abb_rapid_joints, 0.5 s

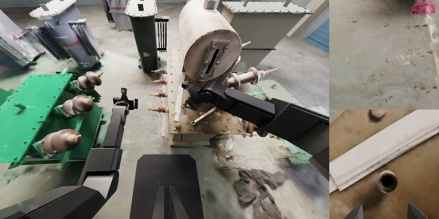R joints -42 39 66 -108 -53 -11 68, 508 -108 64, 26 30 -92, 76 -65 0, 35. L joints 5 -8 0 85 -1 1 -34, 601 278 -26, 83 12 -55, 3 -99 -16, 99. Torso joints 40. Base. Camera 219 26 497, 51 0 -86, 0 -100 1
T_ROB_R: MoveAbsJ [-41.8,39.2,66.2,-108.2,-53.0,-11.3,68.4], vmax, fine, tool0;
T_ROB_R: g_MoveTo 34.9;
T_ROB_L: MoveAbsJ [4.9,-8.3,0.3,85.5,-1.1,0.8,-34.3], vmax, fine, tool0;
T_ROB_L: g_MoveTo 98.9;
Set_torso [40.0];
Set_base [0.0,0.0,0.0];

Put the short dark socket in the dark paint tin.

T_ROB_R: MoveAbsJ [-41.9,37.4,67.0,-105.4,-51.9,-10.8,67.0], vmax, fine, tool0;
T_ROB_R: g_MoveTo 35.5;
